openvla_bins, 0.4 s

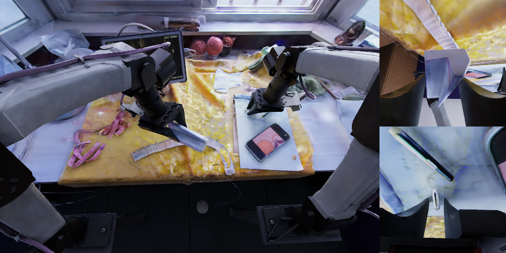R 243 -64 626, -2 48 88, -9 87 -48, 24. L -35 17 489, 27 58 77, 43 -79 44, 51. Camera 547, 2 -44 -90

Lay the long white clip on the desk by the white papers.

110 135 89 151 102 67 72 128 128 128 128 128 128 30
